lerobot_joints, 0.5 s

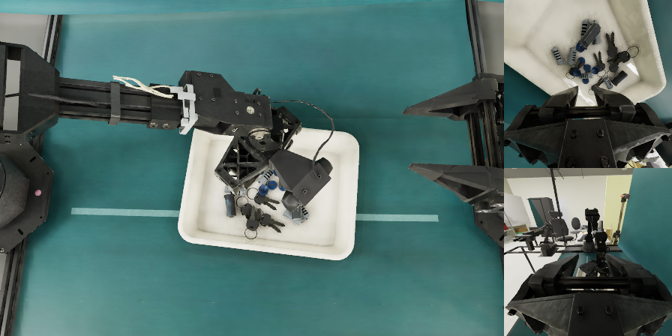R joints 0 -57 69 0 -15 1, 4 -183 317, 1 100 6, 100 -1 -1, 61. L joints 7 28 -3 0 64 51, 58 1 47, 0 0 -100, -72 70 0, 34. Camera -179 -3 797, 29 2 -96, 2 -100 -2
{"right_j1.pos": 0.5, "right_j2.pos": -57.5, "right_j3.pos": 68.7, "right_j4.pos": -0.4, "right_j5.pos": -14.6, "right_j6.pos": 1.2, "right_grip.pos": 100, "left_j1.pos": 7.3, "left_j2.pos": 28.5, "left_j3.pos": -2.6, "left_j4.pos": 0.2, "left_j5.pos": 63.7, "left_j6.pos": 51.0, "left_grip.pos": 55}

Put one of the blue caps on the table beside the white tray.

{"right_j1.pos": 0.5, "right_j2.pos": -57.5, "right_j3.pos": 68.7, "right_j4.pos": -0.4, "right_j5.pos": -14.6, "right_j6.pos": 1.2, "right_grip.pos": 100, "left_j1.pos": 7.1, "left_j2.pos": 31.9, "left_j3.pos": -1.4, "left_j4.pos": 0.1, "left_j5.pos": 60.3, "left_j6.pos": 50.9, "left_grip.pos": 54}
